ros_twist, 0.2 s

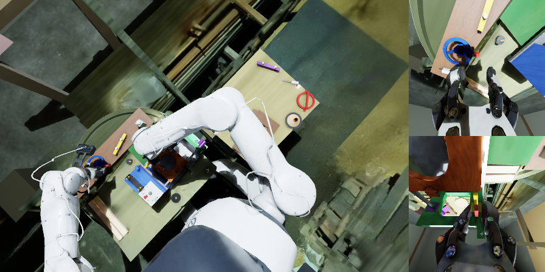R 406 -120 176, -1 -24 -97, 100 2 -1, 22. L 550 219 167, 8 -12 -99, -79 -61 1, 44. Camera 231 -151 1132, 7 -8 -99, -73 -68 0

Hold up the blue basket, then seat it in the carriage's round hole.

right_twist: {linear: {x: 0.003, y: 0.005, z: 0.006}, angular: {x: 0.01, y: -0.01, z: 0.00}}
right_gripper: {position: 0.023}
left_twist: {linear: {x: 0.000, y: 0.000, z: 0.000}, angular: {x: 0.00, y: 0.00, z: 0.00}}
left_gripper: {position: 0.042}
